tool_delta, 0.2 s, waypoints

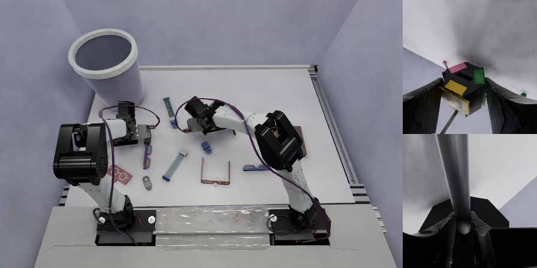R 95 796 511, 20 84 51, -21 -47 86, 19. L -376 818 456, -42 83 36, 13 45 -88, 54. Camera 851, 0 87 49, 100 0 0

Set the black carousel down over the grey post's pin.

R489525465501507503481 L490484475502499499459
